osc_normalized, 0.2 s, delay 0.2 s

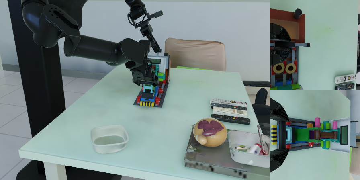R 383 -10 139, -4 77 -64, 100 6 0, 64. L 355 359 217, 49 3 -87, 7 -100 0, 14. Camera 648 -1114 556, -26 89 -37, 96 28 0

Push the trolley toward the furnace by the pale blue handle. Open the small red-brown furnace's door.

[0.000, 0.000, 0.000, 0.000, 0.000, 0.000, 0.56, 0.000, 0.001, 0.037, 0.000, 0.000, 0.000, 1.00]
